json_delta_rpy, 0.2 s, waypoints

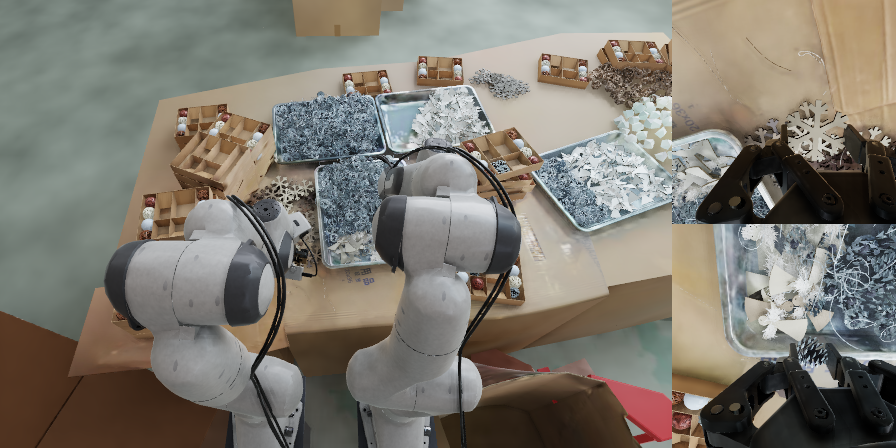R 525 -274 101, 0 0 -100, 99 11 0, 33. L 397 129 82, 13 -2 -99, 21 98 1, 60. Camera -154 -38 1142, 54 2 -84, 0 -100 -2

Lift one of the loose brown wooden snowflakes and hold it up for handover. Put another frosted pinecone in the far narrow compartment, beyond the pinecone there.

{"right": {"position": {"x": -35.5, "y": -32.7, "z": 8.1}, "rotation": {"roll": -0.3, "pitch": -0.3, "yaw": 0.2}, "grip": 0.00}, "left": {"position": {"x": -4.1, "y": -20.1, "z": 31.2}, "rotation": {"roll": -6.3, "pitch": 1.4, "yaw": 0.6}, "grip": 0.22}}
